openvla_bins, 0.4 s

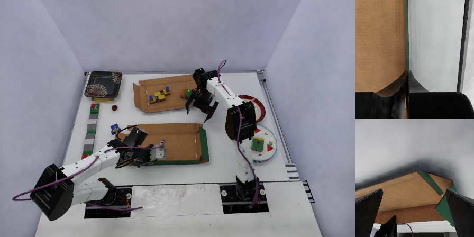R 101 -16 1019, -9 53 84, 88 43 -18, 92. L -122 209 933, 61 40 69, 3 85 -52, 2. Camera 953, 1 -51 -86

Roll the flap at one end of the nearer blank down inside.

127 131 133 126 128 126 255 128 128 128 128 128 128 0
